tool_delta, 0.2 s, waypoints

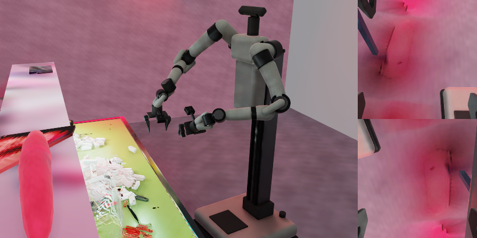R -115 744 1880, 1 100 0, -97 1 -26, 89. L 43 732 1814, -40 58 71, 87 0 49, 89. Base. Camera 825, 0 34 94, 100 0 0

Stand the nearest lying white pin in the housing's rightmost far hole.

R499500501500500501500 L500500500500500500500 B509498505
